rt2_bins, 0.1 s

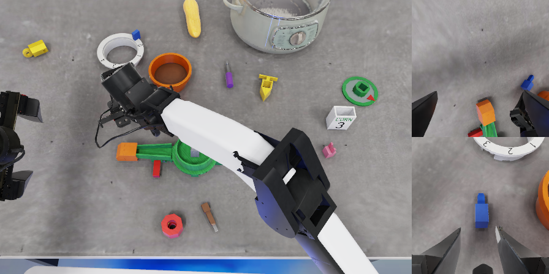R 427 170 47, 56 35 -75, 52 -86 -1, 34. L 258 302 160, 42 -2 -91, 90 -12 42, 87. Camera 4 -1 706, 46 0 -89, 3 -100 2

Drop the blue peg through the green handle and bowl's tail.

0 130 129 126 128 128 129 159 128 128 128 128 128 128 0
